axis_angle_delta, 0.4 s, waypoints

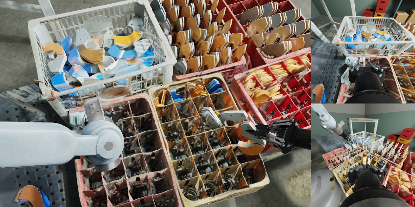R 398 -284 265, 45 69 -56, 84 -54 1, 12. L 509 149 191, 61 15 -78, 24 -97 0, 18. Camera 114 0 987, 47 -3 -88, -6 -100 0

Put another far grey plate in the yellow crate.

right position: -0.2 0.0 -5.8; rotation: -0.23 0.97 -0.10 0.5; gripper: 0.0
left position: 1.4 0.3 -1.9; rotation: 0.96 0.05 -0.26 0.2; gripper: 1.7
